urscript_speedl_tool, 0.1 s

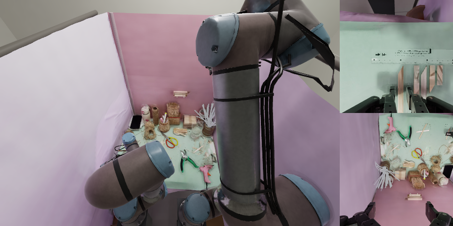R 213 267 493, 3 89 46, -100 1 5, 88. L -234 971 443, 0 100 0, -100 0 10, 22. Camera 987, 1 71 70, 100 -1 0

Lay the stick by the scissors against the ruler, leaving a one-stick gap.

speedl(in_tool([0.000, 0.000, 0.000, 0.00, 0.00, 0.00]), a=5) # right
rq_move(0) # right
speedl(in_tool([-0.011, 0.001, -0.011, 0.00, 0.00, 0.00]), a=5) # left
rq_move(190) # left
